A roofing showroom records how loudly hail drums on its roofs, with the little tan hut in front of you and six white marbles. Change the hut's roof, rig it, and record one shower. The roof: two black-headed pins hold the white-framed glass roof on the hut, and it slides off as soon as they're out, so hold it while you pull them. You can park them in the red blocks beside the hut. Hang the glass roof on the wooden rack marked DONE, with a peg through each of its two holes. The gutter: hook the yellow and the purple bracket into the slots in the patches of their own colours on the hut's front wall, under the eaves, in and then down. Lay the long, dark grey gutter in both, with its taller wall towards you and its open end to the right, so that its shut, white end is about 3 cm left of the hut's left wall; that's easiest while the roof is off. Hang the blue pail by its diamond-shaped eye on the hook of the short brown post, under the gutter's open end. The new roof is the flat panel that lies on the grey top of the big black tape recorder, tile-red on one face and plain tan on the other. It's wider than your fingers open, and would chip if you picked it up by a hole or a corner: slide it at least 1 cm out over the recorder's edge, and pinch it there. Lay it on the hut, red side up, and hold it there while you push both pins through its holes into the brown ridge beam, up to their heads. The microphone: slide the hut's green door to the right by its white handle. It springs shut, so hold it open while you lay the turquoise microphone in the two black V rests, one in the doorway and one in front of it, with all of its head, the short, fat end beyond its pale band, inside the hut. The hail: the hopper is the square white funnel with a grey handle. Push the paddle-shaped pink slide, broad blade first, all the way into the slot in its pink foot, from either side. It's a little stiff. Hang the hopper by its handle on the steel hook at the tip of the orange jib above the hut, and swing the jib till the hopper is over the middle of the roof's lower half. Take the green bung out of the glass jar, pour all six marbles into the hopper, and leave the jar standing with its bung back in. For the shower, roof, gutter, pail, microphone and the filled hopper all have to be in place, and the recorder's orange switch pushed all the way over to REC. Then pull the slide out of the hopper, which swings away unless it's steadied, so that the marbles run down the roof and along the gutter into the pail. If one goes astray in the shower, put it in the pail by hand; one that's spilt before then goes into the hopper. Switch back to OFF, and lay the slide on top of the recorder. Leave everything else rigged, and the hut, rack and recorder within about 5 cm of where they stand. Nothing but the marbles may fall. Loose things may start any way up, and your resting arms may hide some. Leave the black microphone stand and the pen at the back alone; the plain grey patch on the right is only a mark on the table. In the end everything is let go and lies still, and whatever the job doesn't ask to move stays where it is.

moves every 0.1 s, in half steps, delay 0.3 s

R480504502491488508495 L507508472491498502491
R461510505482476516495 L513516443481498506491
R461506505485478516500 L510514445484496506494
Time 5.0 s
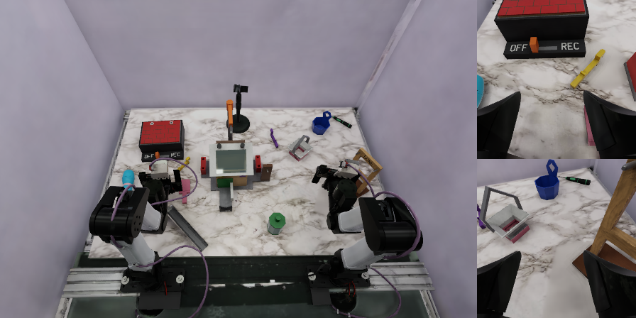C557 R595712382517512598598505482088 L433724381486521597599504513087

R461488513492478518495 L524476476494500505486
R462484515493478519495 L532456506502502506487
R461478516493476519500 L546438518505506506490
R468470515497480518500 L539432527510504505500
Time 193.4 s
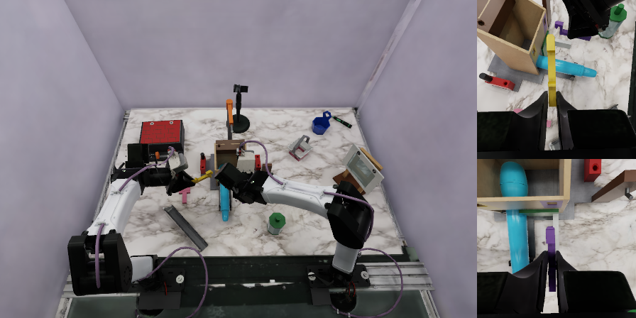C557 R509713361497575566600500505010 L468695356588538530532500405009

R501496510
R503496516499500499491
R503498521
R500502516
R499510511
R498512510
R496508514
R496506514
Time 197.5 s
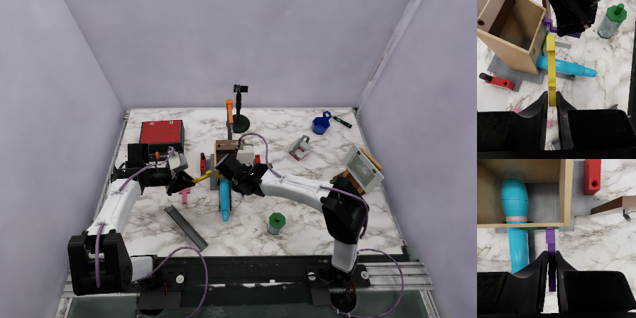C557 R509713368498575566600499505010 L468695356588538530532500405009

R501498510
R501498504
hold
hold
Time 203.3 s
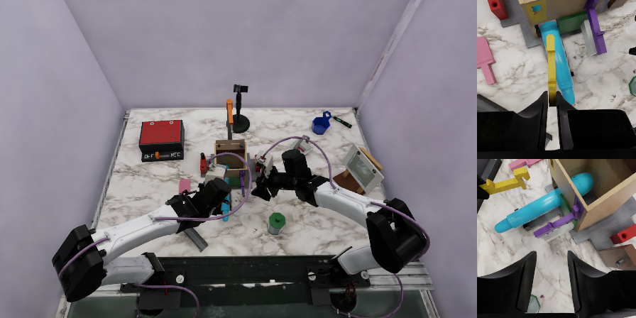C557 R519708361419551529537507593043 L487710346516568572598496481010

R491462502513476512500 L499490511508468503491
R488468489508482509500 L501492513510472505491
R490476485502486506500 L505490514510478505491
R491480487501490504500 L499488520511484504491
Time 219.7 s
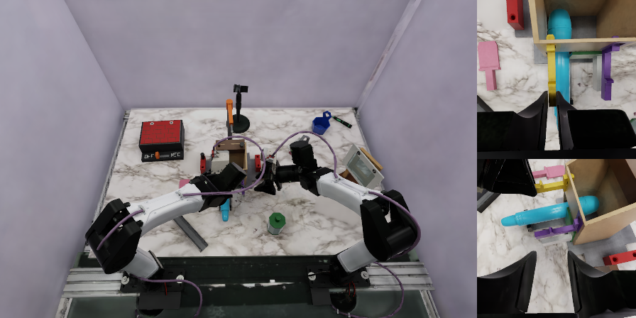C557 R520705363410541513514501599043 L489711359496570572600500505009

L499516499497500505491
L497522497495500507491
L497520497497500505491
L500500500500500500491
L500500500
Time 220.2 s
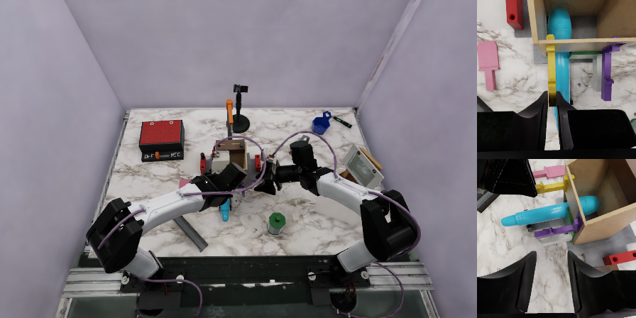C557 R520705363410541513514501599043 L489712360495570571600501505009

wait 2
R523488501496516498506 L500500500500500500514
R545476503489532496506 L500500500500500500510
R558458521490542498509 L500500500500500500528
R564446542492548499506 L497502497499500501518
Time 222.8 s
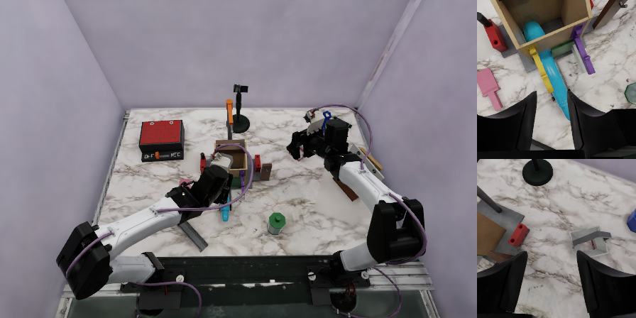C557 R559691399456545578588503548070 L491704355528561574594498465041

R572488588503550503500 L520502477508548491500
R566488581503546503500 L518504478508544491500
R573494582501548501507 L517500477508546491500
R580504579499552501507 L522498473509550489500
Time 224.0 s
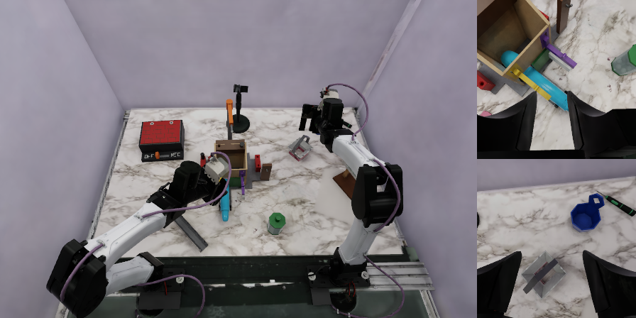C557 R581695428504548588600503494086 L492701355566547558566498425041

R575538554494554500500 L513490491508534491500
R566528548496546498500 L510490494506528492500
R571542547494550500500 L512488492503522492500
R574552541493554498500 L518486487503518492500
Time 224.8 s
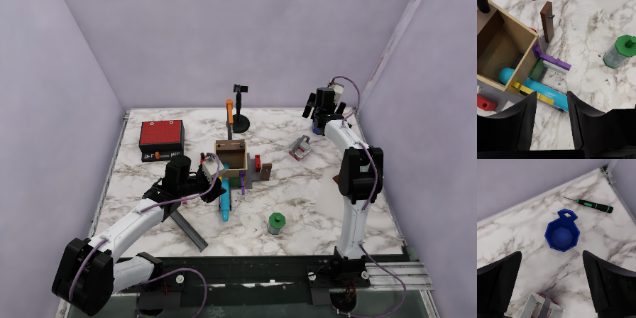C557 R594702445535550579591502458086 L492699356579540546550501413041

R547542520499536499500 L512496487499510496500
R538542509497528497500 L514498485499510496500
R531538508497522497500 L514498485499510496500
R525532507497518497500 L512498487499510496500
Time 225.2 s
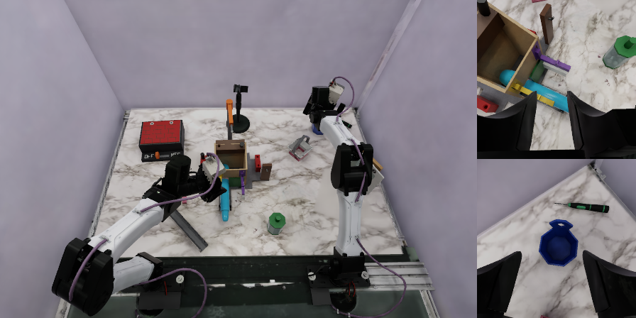C557 R598709451547550573583502445086 L492698356580540546549502413041

R524530509497516497500 L512498487499510496500
R521530506497514497500 L512498487499510496500
R520530504497514497500 L514498485499510496500
R518530505497512497500 L512498484499510496500
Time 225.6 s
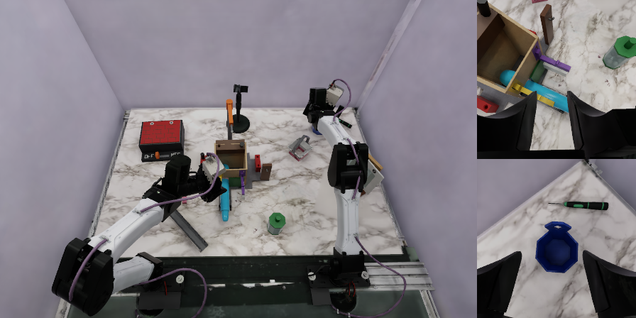C557 R600713452551551569580502440086 L493698356580539546549502413041

R517528507499512499500 L512498484499510496500
R520522504499512499500 L511500485497510497500
R520518501497512497500 L511500485497510497500
R520512498497510497500 L512498484499510496500
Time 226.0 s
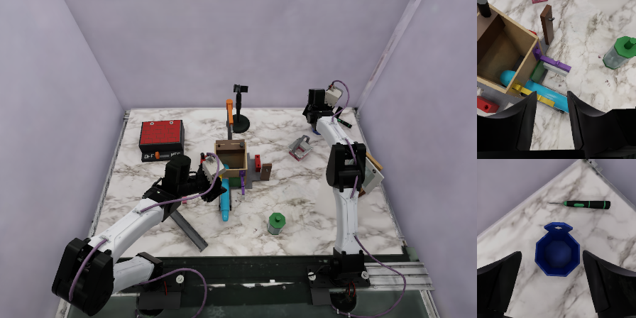C557 R600715454552551568579501439086 L493698356580539546549502413041

R520512498499510496500 L512498484496510496500
R519514497497510497500 L512500484496510496500
R519514497497510497500 L512500484496510496500
R519514497497510497500 L512500484496510496500
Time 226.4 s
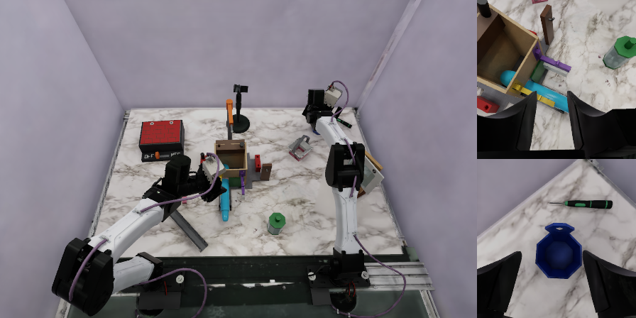C557 R600716454553551568579502438086 L493698356580539546549502413041

R519512497497510497500 L512500484496510496500
R519514497497510497500 L512500484496510496500
R516512497497508497500 L511500485497510497500
R514512498499508499500 L508500491497506497500
R514510498499508499500 L505502493
R513510499499508499500 L503502497
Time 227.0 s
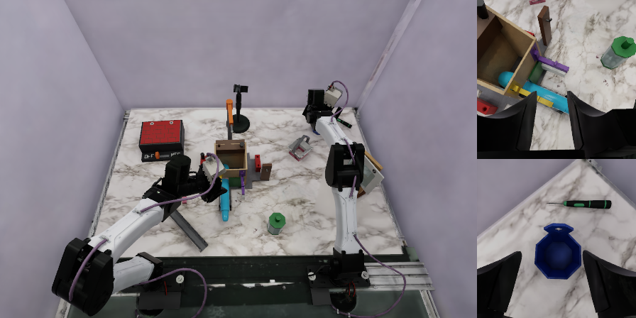C557 R600717454553551568578501437086 L493698355581539544547501412041

R511510498499506499500 L503502497
R511510498499506499500
R511510498499506499500
R511510498499506499500
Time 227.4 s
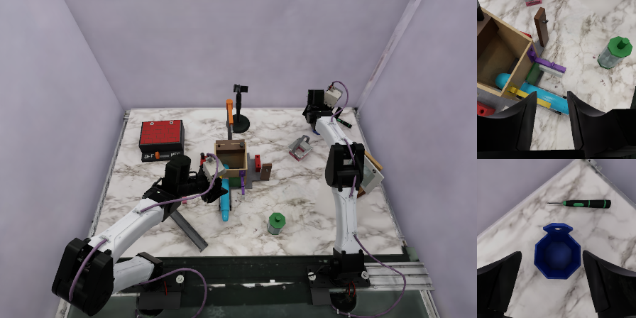C557 R600717454554551567578501437086 L494698355582538542546501411041

R511510498499506499500
R511510498499506499500
R511510498499506499500
R511510498499506499500
R509510498
R507504499
R506498500
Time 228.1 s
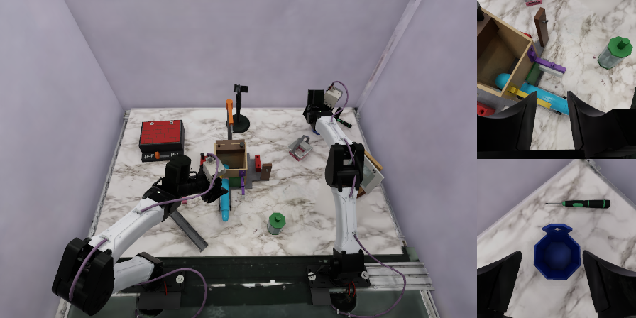C557 R601717454555551567577501436086 L494698355582538542546501411041

R506496500
R506496500
R506498500
R506498500
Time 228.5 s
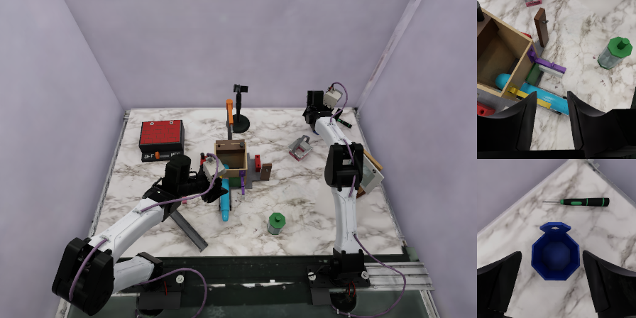C557 R601718454556551566576500435086 L494698355582538542546500411041

R506514500
R507530502
R508542501
R508548501499502499500
R510550499
R507538499
R507532499
R507528499
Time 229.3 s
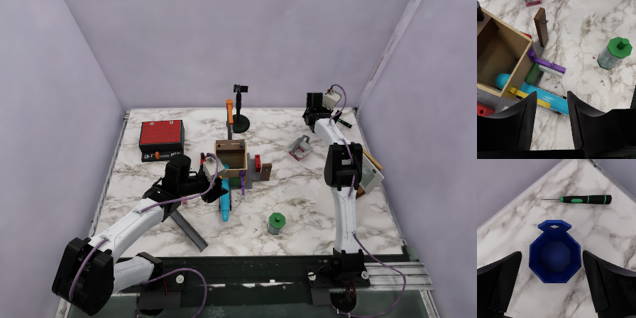C557 R602722454556551565576500435086 L494698355582538542546500411041

R508528501
R509534498
R509538498
R507532496
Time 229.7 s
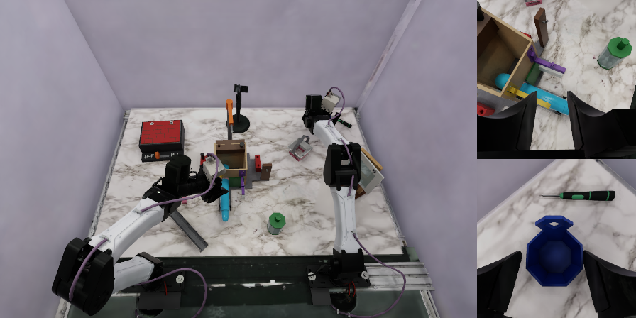C557 R602725454556551565576499435086 L494698355582538542546500411041

R506524498
R506518498
R506514498
R506514498
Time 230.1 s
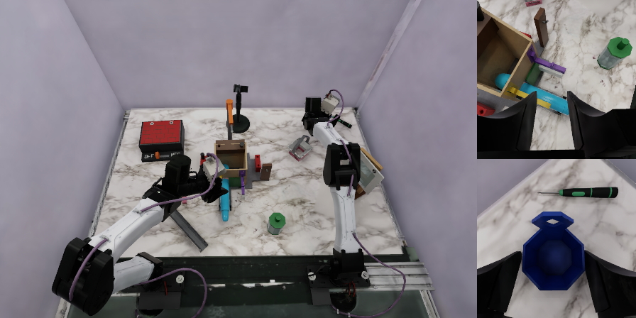C557 R602728454556551565576499435086 L494698355582538542546500411041

R506516498
R506516498
R506516498
R506514498
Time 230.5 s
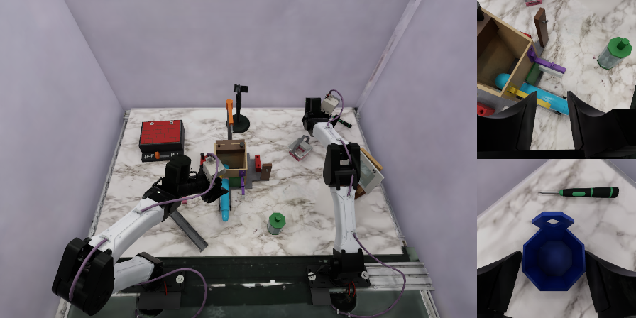C557 R602728454556551565576500435086 L494698355582538542546500411041

R506514498
R504514496
R504514496
R503514495
R504510496
R503510497
R503508497
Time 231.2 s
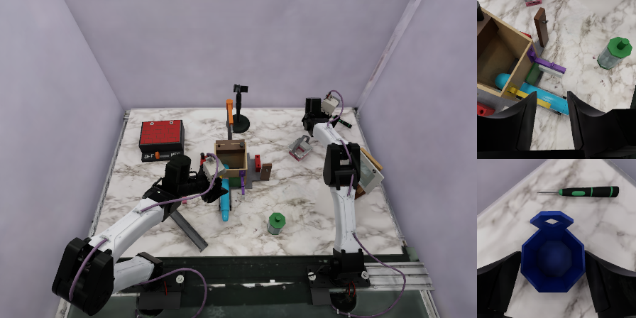C557 R602729454556551565576500435086 L494698355582538542546500411041

R503508497
R503508497
R503508497
R503508497
R503508497
R503508497
R503504497
hold
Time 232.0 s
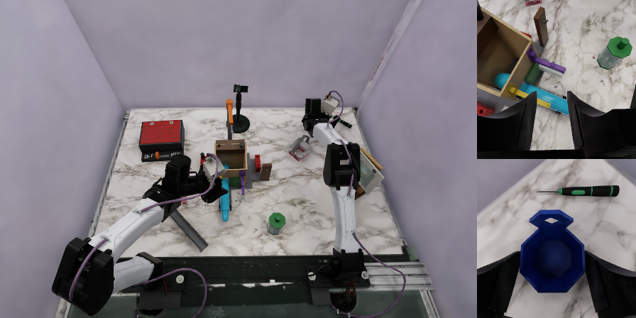C557 R602729454556551565576500435086 L494698355582538542546500411041

hold
R501496501
R501496501
R500496500500500500460
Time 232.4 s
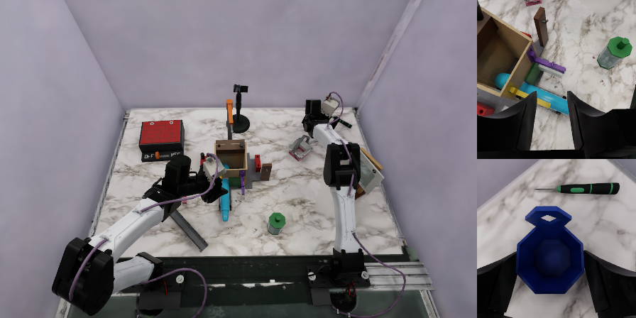C557 R603731453557551565575499434086 L494698355582538542546500411041

R499496501500500500460
R499496501500500500460
R500496500500500500460
R499496501500500500460
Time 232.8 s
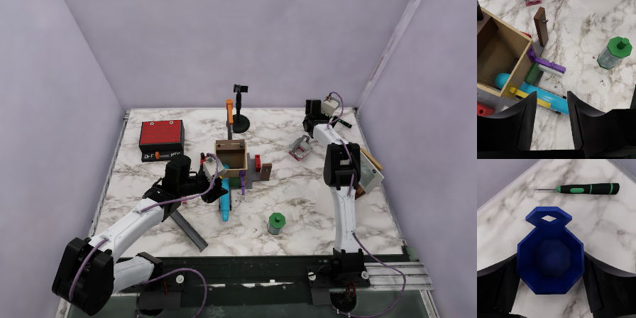C557 R603730454557551565575499434076 L494698355582538542546500411041

R499496501500500500460
hold
hold
hold
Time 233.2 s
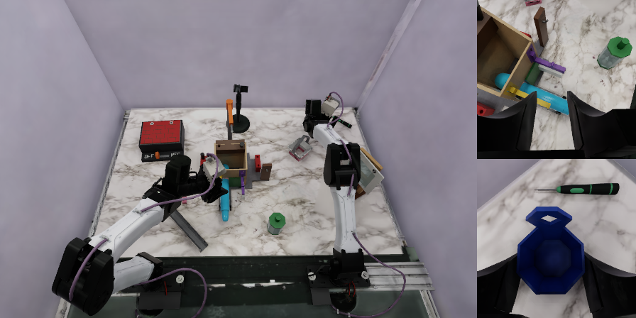C557 R603730454557551565575499434075 L494698355582538542546500411041

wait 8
R499464496499500499490
R501432492496500498490
R499408490
R499388490
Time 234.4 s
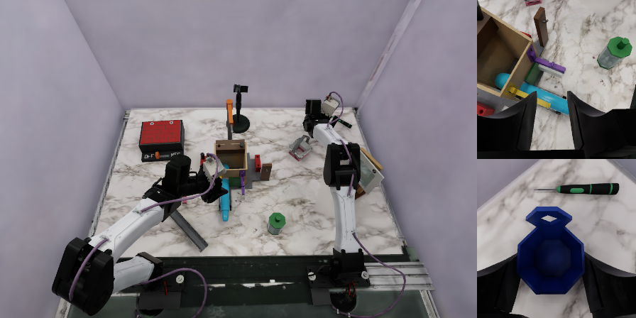C557 R603730453557552564575499434075 L494698355582538542546500411041

R494362490501494499490
R487334488503488500490
R488344492508488501490
R469340474510482502490
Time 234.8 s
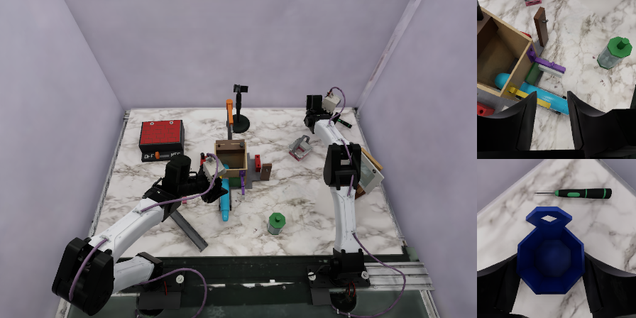C557 R603726453557554562575496434075 L494698355582538542546500411041

R450350453507476502490
R434356428510470502490
R420358416514468501490
R427388442515472502490
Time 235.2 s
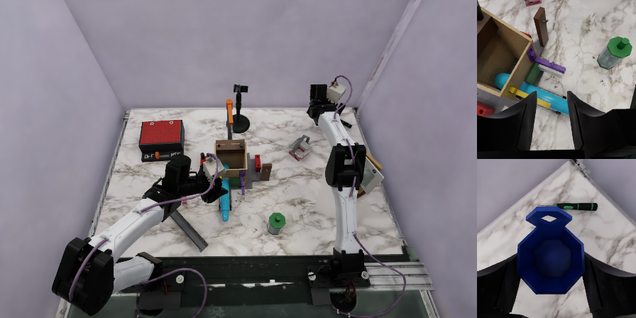C557 R603710451556553563576496436075 L494698355582538542546500411041

R431404455520474504490
R438428456517476504490
R440456433508476503490
R445456447510478502490
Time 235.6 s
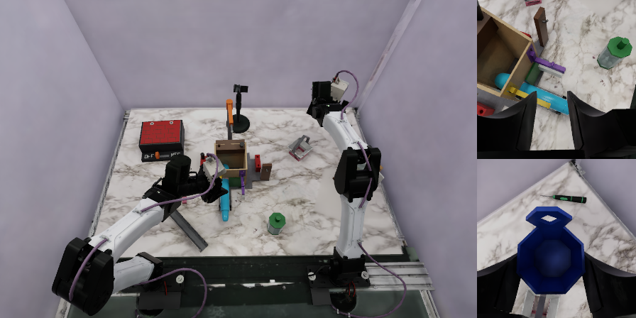C557 R596694439550553569582497443075 L494698355582538542546500411041

R440444447514478504490
R438442445517478504490
R435454427513476502490
R444456443511480504490
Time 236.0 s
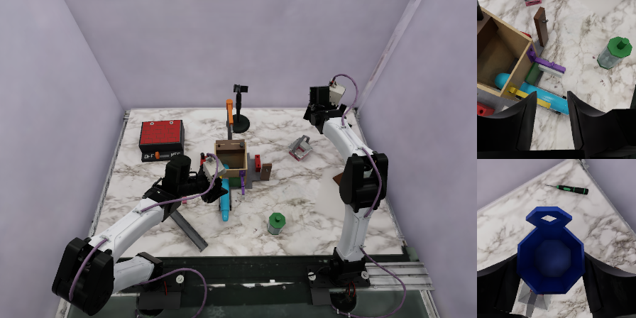C557 R590692430546554571585496448075 L494698355582538542546500411041

R444460443514480504490
R444466440512480505490
R441482421508480503490
R447476440508482503490
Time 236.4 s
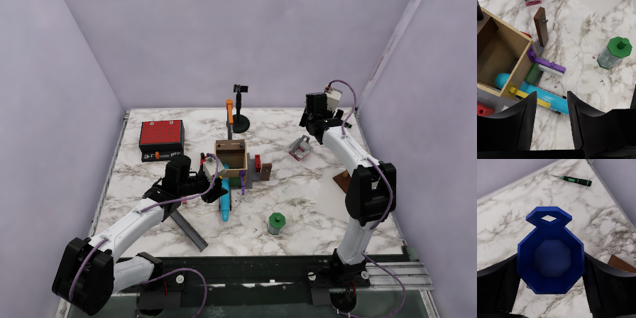C557 R584689420541553575589497454075 L494698355582538542546500411041

R448474442512484505490
R450482437512486505490
R448494420510486505490
R456488438510490505490
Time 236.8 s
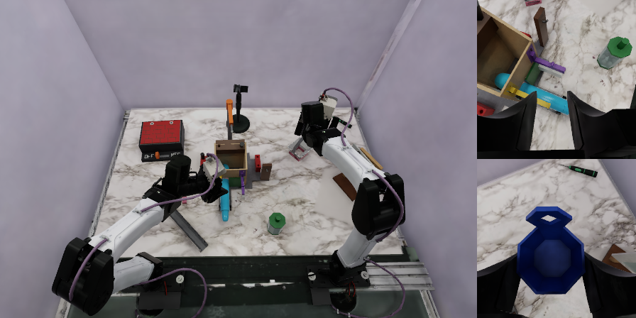C557 R577689410535553577592497460075 L494698355582538542546500411041

R457484442514490507490
R459490438512492505490
R452504422510490505490
R459498438510490505490
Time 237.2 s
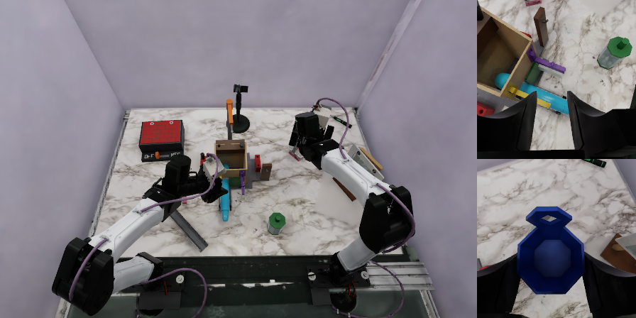C557 R570689399530552580594497467075 L494698355582538542546500411041

R460500439509490508490
R463506437508492506490
R454514423508490506490
R460508439508492506490
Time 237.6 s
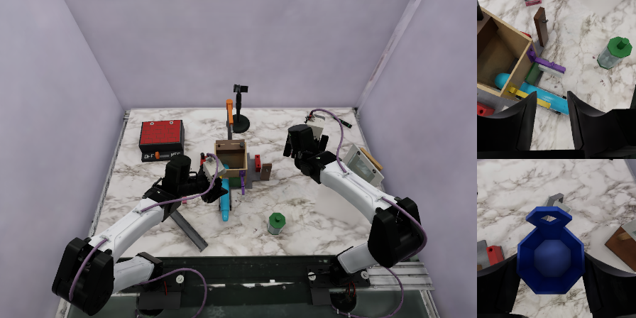C557 R564691390525552582596497472075 L494698355582538542546500411041

R461510441508492506490
R464516441507492507490
R456526426505488506490
R464520441505490506490
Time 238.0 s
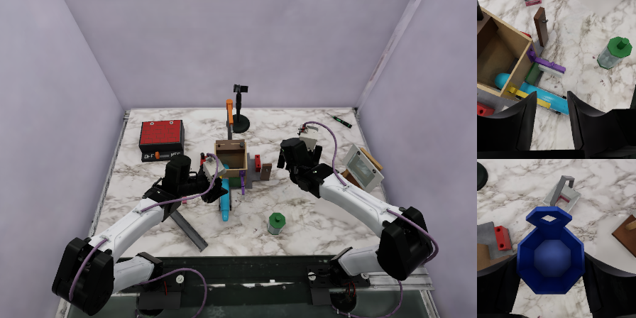C557 R557693381520551584598498478075 L494698355582538542546500411041

R459516448507490507490
R455518449508488509490
R441526440509484510490
R452520452509486510490
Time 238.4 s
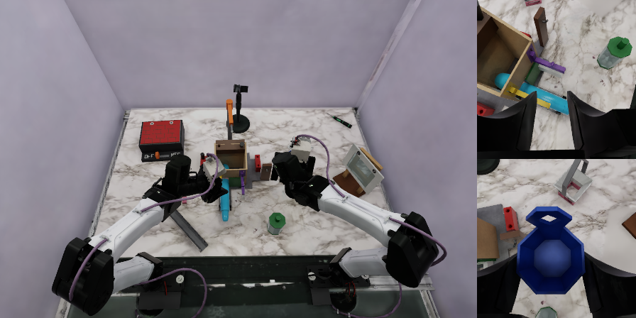C557 R550696372513551585599499485075 L494698355582538542546500411041

R453524464509486510490
R449532476509484510490
R438548472508478509490
R445546477505480506490
